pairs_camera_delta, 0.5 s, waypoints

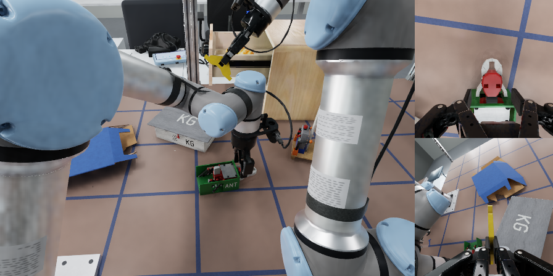R 57 -249 770, -64 75 17, -6 -27 96, 8. L 107 98 788, 1 76 65, 18 64 -75, 66. Camera 644, -1 -76 -65

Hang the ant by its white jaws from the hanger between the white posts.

R: position x=+0 y=+0 z=+0 grip=-8 | L: position x=+0 y=+17 z=+13 rotation rx=-0.1 ry=+0.0 rz=+0.2 grip=-39
